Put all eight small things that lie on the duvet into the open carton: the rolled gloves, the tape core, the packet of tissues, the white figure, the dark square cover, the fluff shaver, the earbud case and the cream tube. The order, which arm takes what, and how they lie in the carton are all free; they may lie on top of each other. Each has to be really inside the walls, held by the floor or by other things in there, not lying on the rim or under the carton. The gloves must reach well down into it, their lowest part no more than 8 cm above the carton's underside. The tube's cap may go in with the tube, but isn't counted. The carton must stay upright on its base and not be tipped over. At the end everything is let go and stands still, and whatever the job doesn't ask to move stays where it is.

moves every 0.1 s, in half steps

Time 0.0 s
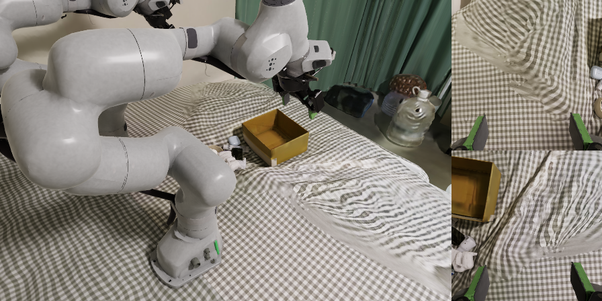C539 R553610428533589531565503424087e432562342 L451603548537586535563504423087e348562436

R490514509498496499488
R480528521494494500488
R458556542487484500488
R440576562482474498500
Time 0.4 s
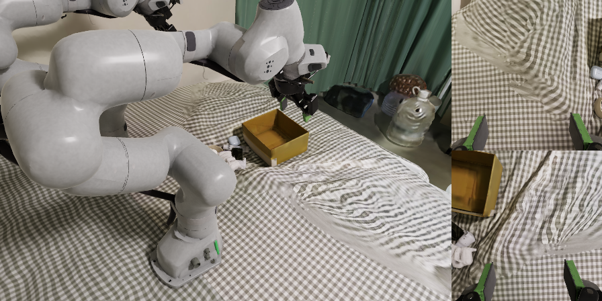C539 R550615431531591529568500426075e433562341 L451603548537586535563504423087e348562436

R425600582473462497500
R414616593466452499500
R410624598460440501500
R410628600456434504500
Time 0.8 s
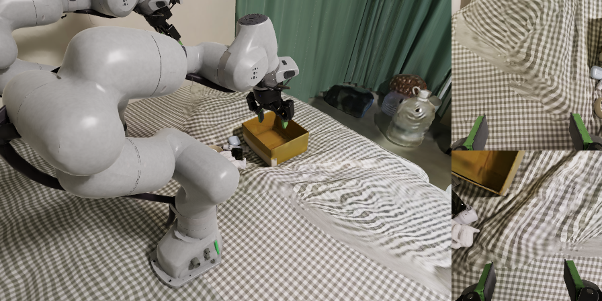C539 R536632443526595520583489445075e440557341 L451603548537586535563504423087e348562436

R414628601456428506500
R415630602454426509500
R415630602454424511500
R417628604455424514500
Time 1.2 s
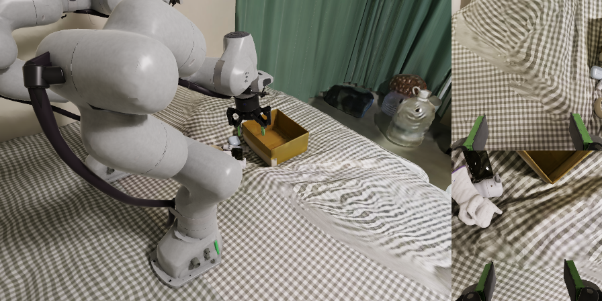C539 R521651455516598507597485482075e457544354 L451603548537586535563504423087e348562436

R419628609458428517500
R418630611462432518500
R425624605469442517500
R432616597474452514500
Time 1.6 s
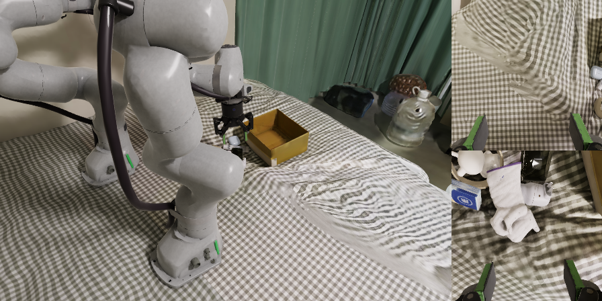C539 R507669469508599493598494516075e473536380 L451603548537586535563504423087e348562436

R449592579481464510500
R463568563487474506500
R481538542495484502500
R495514526498490499500
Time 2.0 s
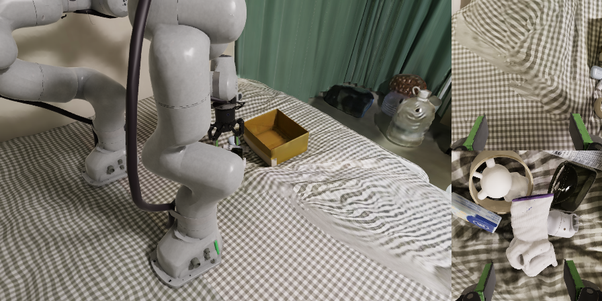C539 R501680477504599487596500527075e481537398 L451603548537586535563504423087e348562436

R501500515501492498500
R503492510501494498500
R504492508501494496500
R504494506
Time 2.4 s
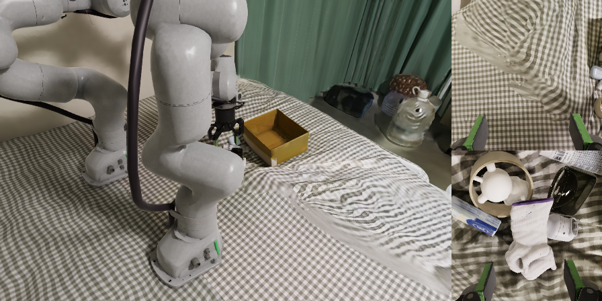C539 R501680478504599487596500529075e481537399 L451603548537586535563504423087e348562436

R503494503
R499496502
hold
hold
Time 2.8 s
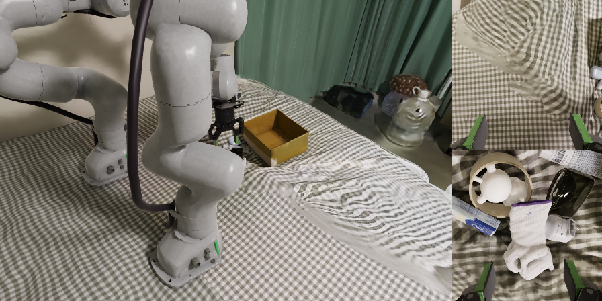C539 R501680478505599487595499530075e481537399 L451603548537586535563504423087e348562436

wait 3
R501516496
R501534496501500496500
R502556494
R500578489502502494500
R498582489
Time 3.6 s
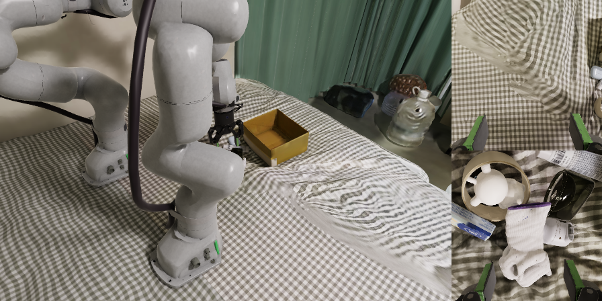C539 R502685478509599489594495532075e482538402 L451603548537586535563504423087e348562436

R500576489
R501566492497506503500
R506558494499506502500
R508554494
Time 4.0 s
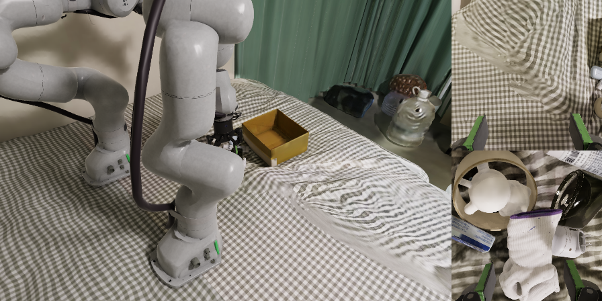C539 R501692477509599489594495533075e485540408 L451603548537586535563504423087e348562436

R508552496
R506542496
R504532495
R505524498
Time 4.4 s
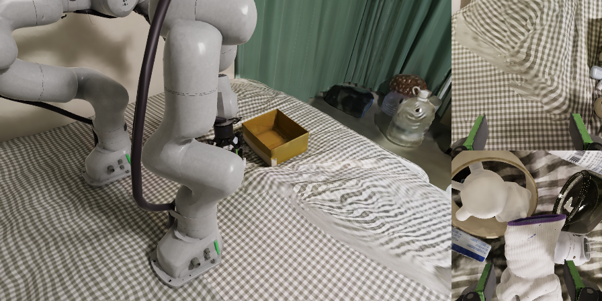C539 R501696476509599489594495532075e487541411 L451603548537586535563504423087e348562436

R504518499
R504516499
R504516499
R504514499
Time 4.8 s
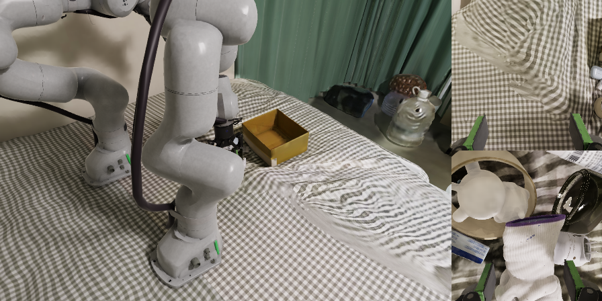C539 R502697476509599489595495531075e488542412 L451603548537586535563504423087e348562436

R503512499
R502508501
hold
hold
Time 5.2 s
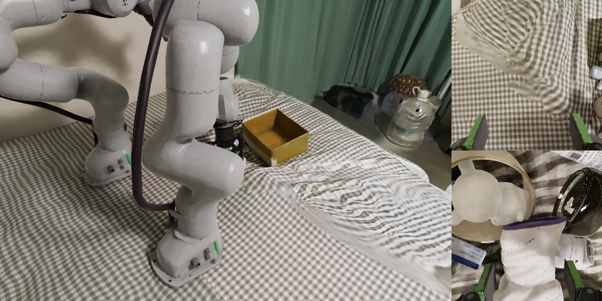C539 R502699476508599489595495530075e489542413 L451603548537586535563504423087e348562436

R501496503
R500496500
hold
hold
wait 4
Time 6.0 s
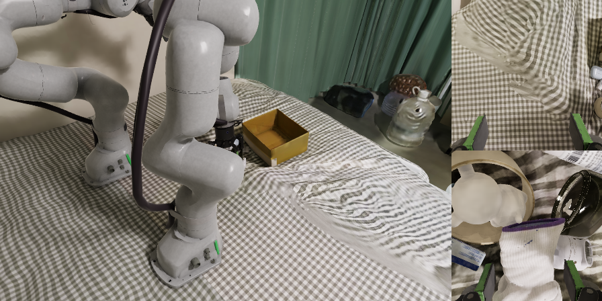C539 R502699476508599489595495530075e489542413 L451603548537586535563504423087e348562436

R499496497498500499460
R499496497498500499460
R499496497498500499460
R499496497498500499460
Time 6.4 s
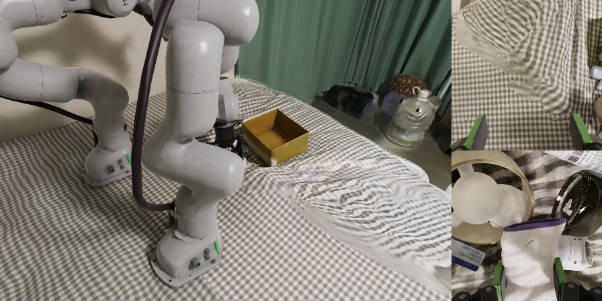C539 R502699476508599489595495530051e489542413 L451603548537586535563504423087e348562436

R499496497498500499460
R499496497498500499460
R500482500498500499460
R499470502500500500460
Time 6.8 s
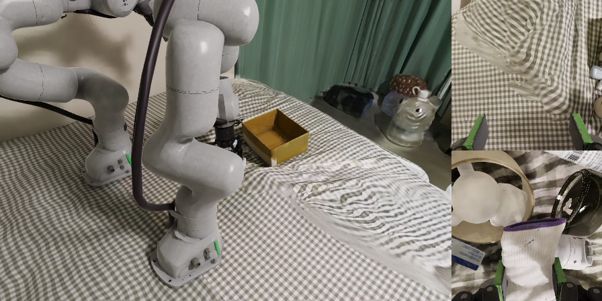C539 R502698476509599488595495530049e488542413 L451603548537586535563504423087e348562436

R512442508500504500490
R523418514503510499490
R548388521504530495490
R569368526505550491490
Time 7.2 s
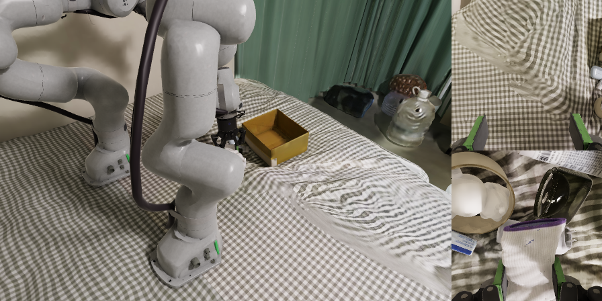C539 R507689479511598486597492523049e486540408 L451603548537586535563504423087e348562436

R596370534507574486490
R613380540510590482490
R626410545513600481490
R635436550514604479490
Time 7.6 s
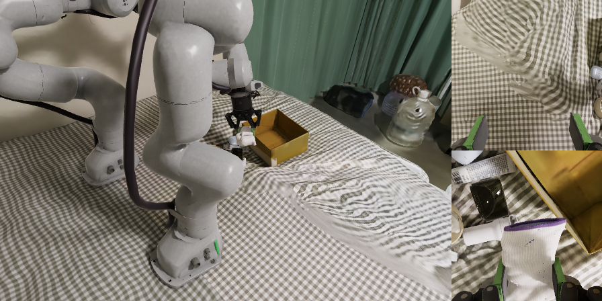C539 R524670484517597485595480478049e485538401 L451603548537586535563504423087e348562436

R641464552514602479490
R645486558512598477490
R631516557509582482490
R617538554507568486490
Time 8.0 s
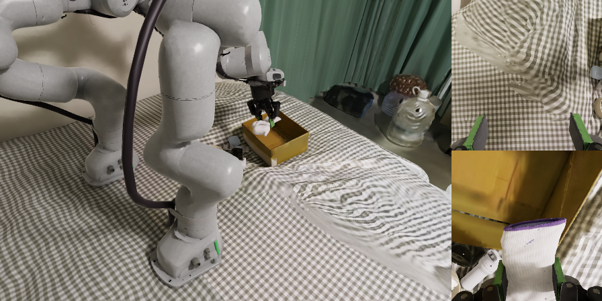C539 R543663490521596483570473434049e490540405 L451603548537586535563504423087e348562436

R598560547507556487490
R585574541504548489490
R567588532505540491490
R555596530505534491490
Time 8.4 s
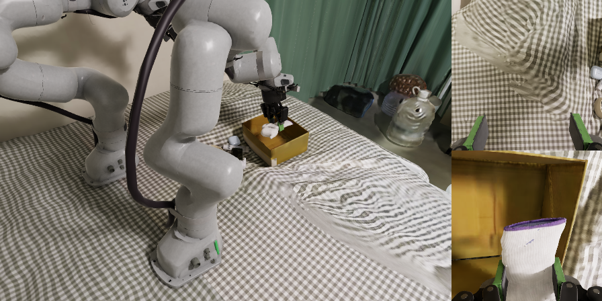C539 R554671493522595480549471418049e497545415 L451603548537586535563504423087e348562436

R542604525506522494490
R533608522506510496490
R525600519
R522592516
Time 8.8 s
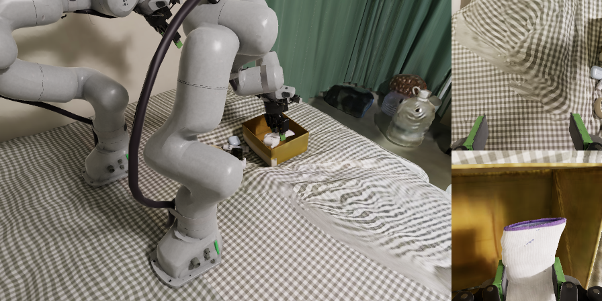C539 R557684494523595479543471414049e502550422 L451603548537586535563504423087e348562436

R520576516
R520566516
R516548516
R514534515
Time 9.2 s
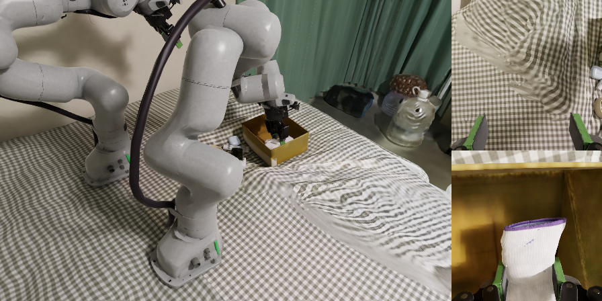C539 R558691495522595479543471414049e504553426 L451603548537586535563504423087e348562436

R512524515
R512518513
R511518512
R509518510
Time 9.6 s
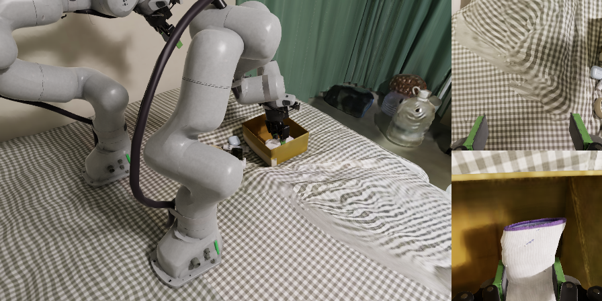C539 R559692496523595480543472414049e504554426 L451603548537586535563504423087e348562436

R506516506
R503510503
R501504503
hold
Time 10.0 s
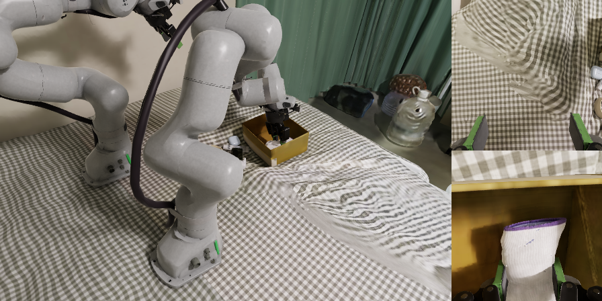C539 R560694497523595481543472414049e505555428 L451603548537586535563504423087e348562436

R500494500
R499494497
R499496496
R498496495
R498496495
R498496495
R498496495
R498496495
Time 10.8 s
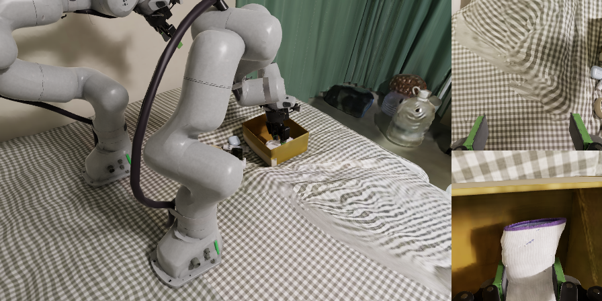C539 R560694497523595481543472414049e505555428 L451603548537586535563504423087e348562436

R498496495497502501516
R498496495497502501516
R498496495497500501516
R498496495497500501512
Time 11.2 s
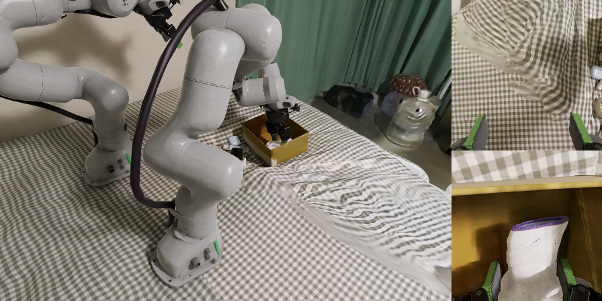C539 R560694497523595480543472414065e505555428 L451603548537586535563504423087e348562436

R497496497
R499496497
R498496499
R497496501
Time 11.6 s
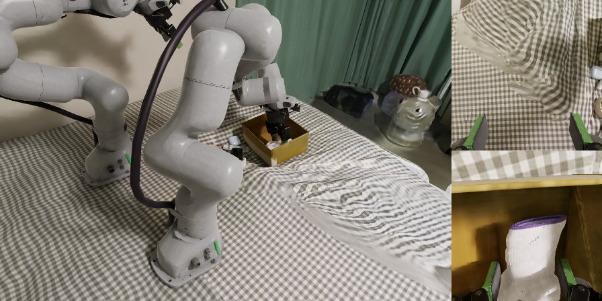C539 R560694496523595480543471414065e505555428 L451603548537586535563504423087e348562436

R499496502
R497498503
hold
hold
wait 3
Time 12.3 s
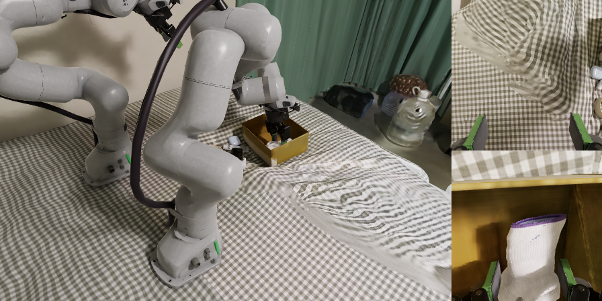C539 R559693496523595480543471414065e505555427 L451603548537586535563504423087e348562436

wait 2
R497486503
R493468508
R479436512
R465408515
R428386511502492507500
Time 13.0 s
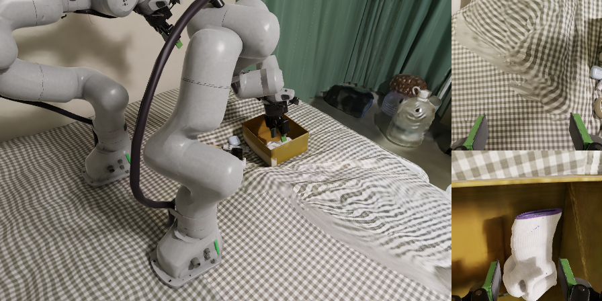C539 R557685499523595479543471415065e502552425 L451603548537586535563504423087e348562436

R399378505502482513500
R364404484499468521500
R343434464500460525500
R331476445498452529500
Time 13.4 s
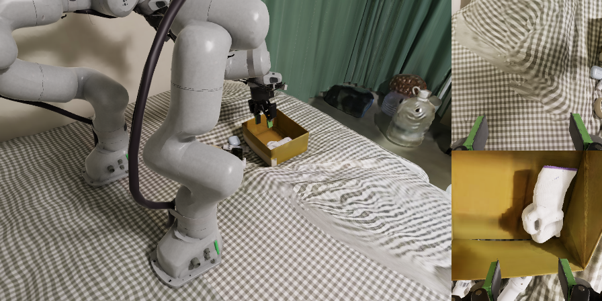C539 R538670500517597482560475424065e494544415 L451603548537586535563504423087e348562436

R330504436499448532500
R331522432502444530500
R336530436506444532500
R338534441511446529500
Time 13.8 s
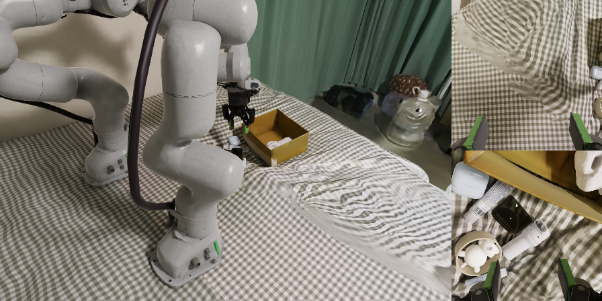C539 R511673491504598482583487446065e487540407 L451603548537586535563504423087e348562436

R342536444512448527500
R359536450514456522500
R376536456513464517500
R409530468513476511500
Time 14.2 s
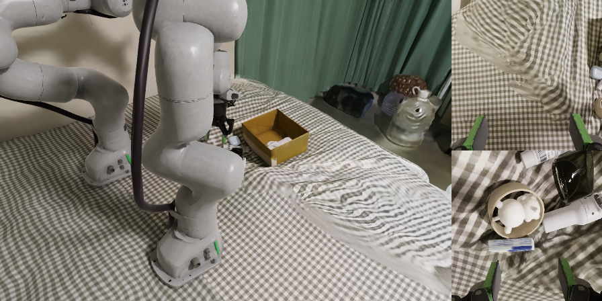C539 R488679484495599485594499467065e481538403 L451603548537586535563504423087e348562436

R434524477511486506500
R466512488509494503500
R486502497508498501500
R499496502508502501500
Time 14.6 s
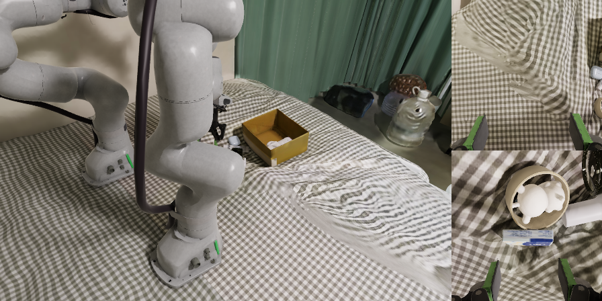C539 R482682481494599485596501473065e480538403 L451603548537586535563504423087e348562436

R502494505508502501500
R502494505508504501500
R502494505508504501500
R504494501506502500500
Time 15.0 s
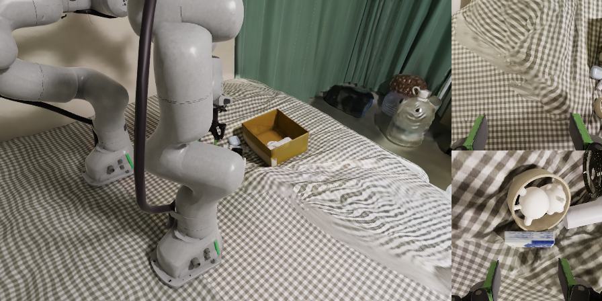C539 R481682482494599487596502472065e480538402 L451603548537586535563504423087e348562436

R503496499
R503498497
hold
hold
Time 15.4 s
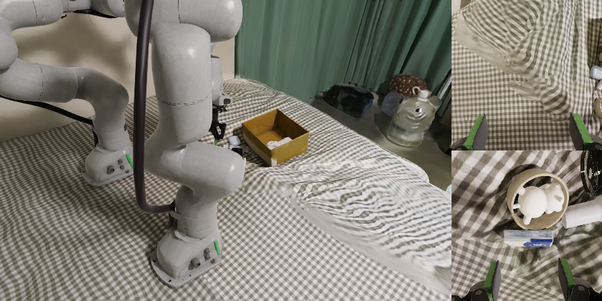C539 R482681481494599489596503472065e479538401 L451603548537586535563504423087e348562436

hold
hold
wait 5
R497520501499500502522
R498538499499500504522
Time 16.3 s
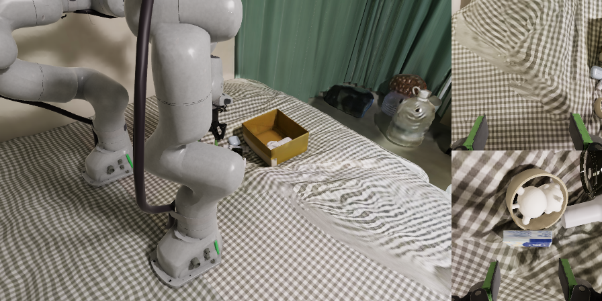C539 R482682481494599489596503472072e479538401 L451603548537586535563504423087e348562436

R495560496501502504522
R493580495498502506508
R491582495498502506500
R492574499496500505500
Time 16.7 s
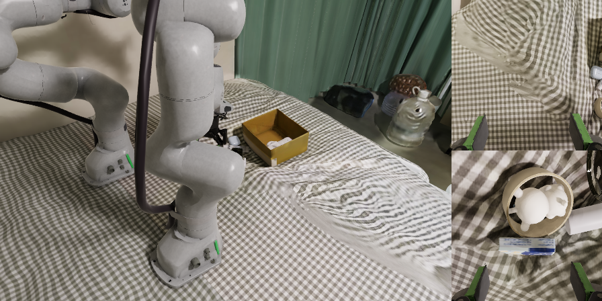C539 R482689480493599490596504471087e481539406 L451603548537586535563504423087e348562436

R493566502
R495558502
R495552502
R495552502
